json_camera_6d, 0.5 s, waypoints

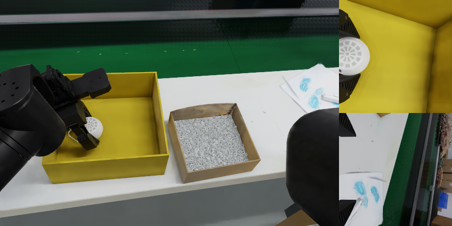R 478 -8 784, -52 -27 81, 82 -40 39, 108. L -206 46 778, 9 36 93, 36 86 -37, 65. Camera 712, 12 -56 -82
{"right": {"position": [0.478, -0.008, 0.784], "rotation": [-0.220, -0.873, -0.435, 0.825, -0.405, 0.395], "gripper": 0.108}, "left": {"position": [-0.206, 0.046, 0.778], "rotation": [0.930, -0.365, 0.047, 0.356, 0.858, -0.370], "gripper": 0.065}}

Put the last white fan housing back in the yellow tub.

{"right": {"position": [0.478, -0.008, 0.784], "rotation": [-0.220, -0.873, -0.435, 0.825, -0.405, 0.395], "gripper": 0.108}, "left": {"position": [-0.206, 0.049, 0.781], "rotation": [0.929, -0.366, 0.047, 0.357, 0.858, -0.370], "gripper": 0.088}}
